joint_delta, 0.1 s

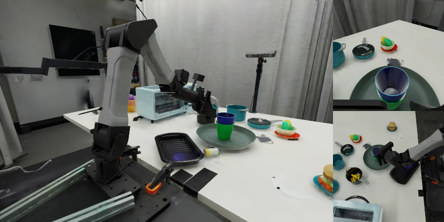R joints 11 107 58 19 49 24, 470 -31 126, 69 -64 -33, -68 -73 -1, 74. Camera -155 -383 327, 68 69 -26, 70 -71 -3

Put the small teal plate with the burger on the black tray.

R442399449467435578500
